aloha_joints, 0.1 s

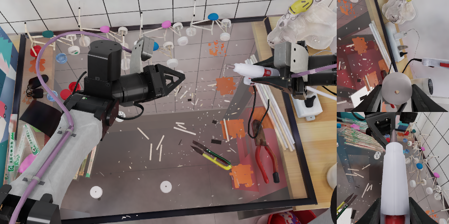R joints -17 102 94 -81 -64 -107, 357 -181 281, 27 86 -43, 95 -16 28, 24. L joints -17 97 65 -4 47 -38, 391 -16 217, 32 -86 -40, -25 -49 84, 29. Camera 56 28 853, 38 -3 -93, -8 -100 0
[-0.299, 1.694, 1.135, -0.067, 0.813, -0.668, 0.32, -0.300, 1.776, 1.634, -1.411, -1.124, -1.867, 0.26]

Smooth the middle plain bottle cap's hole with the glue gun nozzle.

[-0.293, 1.679, 1.112, -0.170, 0.656, -0.539, 0.25, -0.299, 1.781, 1.638, -1.422, -1.132, -1.876, 0.10]
